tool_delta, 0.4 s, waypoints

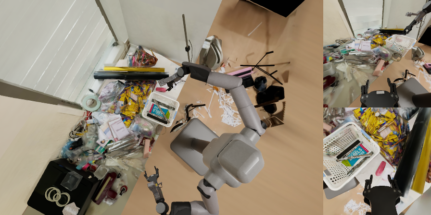R 34 1272 355, -44 88 -17, -39 -2 92, 57. L -82 1253 -289, -33 59 74, 91 1 41, 70. Camera 1406, 0 99 14, 100 0 0

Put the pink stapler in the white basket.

R481503570477499550501
